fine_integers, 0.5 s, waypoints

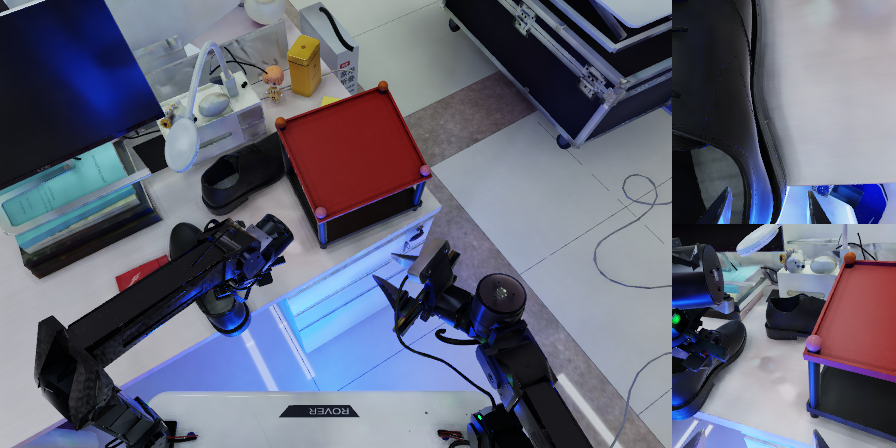R 246 -118 240, 59 77 -22, 78 -62 -10, 48. L 277 155 100, 20 26 -94, 38 -91 -17, 37. Camera -13 -40 908, 46 1 -89, 0 -100 -1
24585,-11841,23973,-18952,-8162,-14466,4761,27658,15475,9997,-28425,-5371,-3614,3660

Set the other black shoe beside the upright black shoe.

24598,-11849,23970,-18935,-8161,-14495,4635,32809,13365,10865,-28787,151,-5516,4723
